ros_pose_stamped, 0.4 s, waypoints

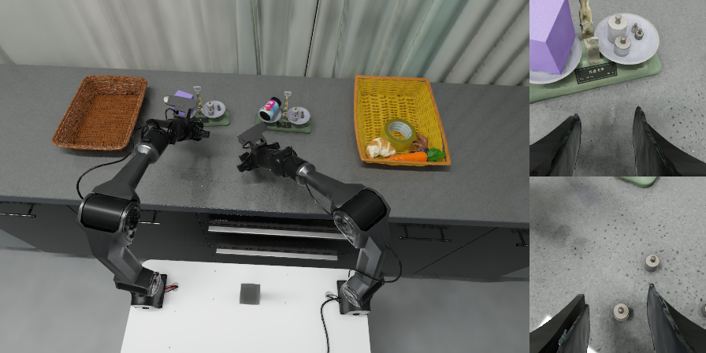R 390 25 53, 55 46 -70, 63 -77 -1, 39. L 458 200 97, 69 -13 -71, -20 -98 -1, 40. Camera -174 -18 882, 51 -1 -86, 2 -100 2
right_pose: {position: {x: 0.3898, y: 0.0252, z: 0.0534}, orientation: {x: -0.870, y: -0.308, z: -0.362, w: 0.135}}
right_gripper: {position: 0.0392}
left_pose: {position: {x: 0.4579, y: 0.1998, z: 0.0965}, orientation: {x: 0.920, y: -0.094, z: 0.378, w: 0.032}}
left_gripper: {position: 0.0403}

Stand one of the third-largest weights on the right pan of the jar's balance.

right_pose: {position: {x: 0.3959, y: 0.0311, z: 0.0254}, orientation: {x: -0.868, y: -0.309, z: -0.365, w: 0.136}}
right_gripper: {position: 0.0399}
left_pose: {position: {x: 0.4579, y: 0.1998, z: 0.0966}, orientation: {x: 0.920, y: -0.095, z: 0.378, w: 0.032}}
left_gripper: {position: 0.0399}
